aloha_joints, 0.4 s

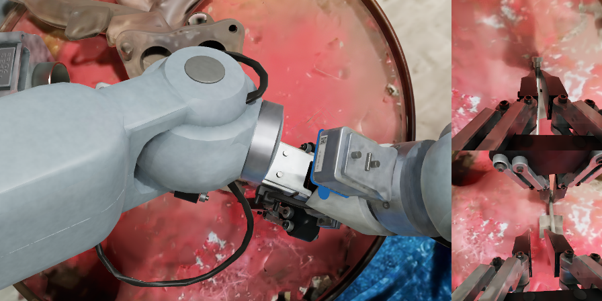R joints 3 82 -79 100 78 -28 24, 291 282 58, 14 67 -73, 98 -21 0, 17. L joints 163 16 -93 -120 -166 -42 -55, 329 341 28, 15 18 -97, 96 -25 10, 7. Camera 145 201 701, 29 16 -94, 4 -99 -15
[2.840, 0.285, -1.629, -2.096, -2.901, -0.726, -0.959, 0.07, 0.057, 1.435, -1.370, 1.749, 1.366, -0.487, 0.416, 0.17]

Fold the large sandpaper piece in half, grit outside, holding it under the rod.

[2.840, 0.285, -1.629, -2.096, -2.901, -0.725, -0.959, 0.00, 0.106, 1.414, -1.382, 1.805, 1.409, -0.471, 0.437, 0.16]
